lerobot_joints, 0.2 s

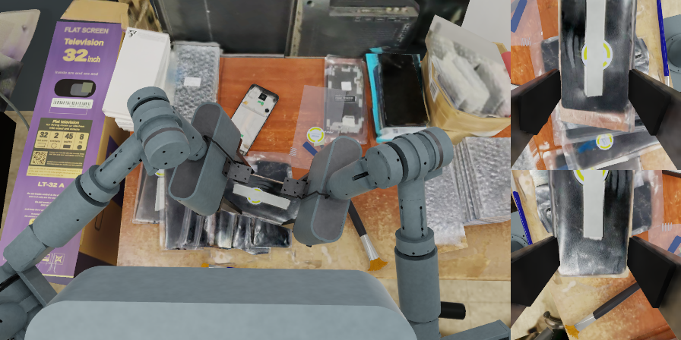R joints 159 -100 -103 -97 12 120 -51, 386 -83 90, 7 25 -97, 96 -27 0, 68. L joints -153 -99 139 -99 -29 106 43, 415 22 87, -9 -34 -94, -97 26 0, 69. Camera 190 -12 927, 30 1 -95, 2 -100 0
{"right_j1.pos": 159.1, "right_j2.pos": -100.2, "right_j3.pos": -103.1, "right_j4.pos": -97.5, "right_j5.pos": 11.9, "right_j6.pos": 119.7, "right_j7.pos": -51.3, "right_grip.pos": 77, "left_j1.pos": -153.3, "left_j2.pos": -99.4, "left_j3.pos": 139.3, "left_j4.pos": -98.8, "left_j5.pos": -29.3, "left_j6.pos": 106.3, "left_j7.pos": 42.8, "left_grip.pos": 78}

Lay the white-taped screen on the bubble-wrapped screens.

{"right_j1.pos": 159.1, "right_j2.pos": -100.2, "right_j3.pos": -103.1, "right_j4.pos": -97.5, "right_j5.pos": 11.9, "right_j6.pos": 119.7, "right_j7.pos": -51.3, "right_grip.pos": 70, "left_j1.pos": -153.3, "left_j2.pos": -99.4, "left_j3.pos": 139.3, "left_j4.pos": -98.8, "left_j5.pos": -29.3, "left_j6.pos": 106.3, "left_j7.pos": 42.8, "left_grip.pos": 67}
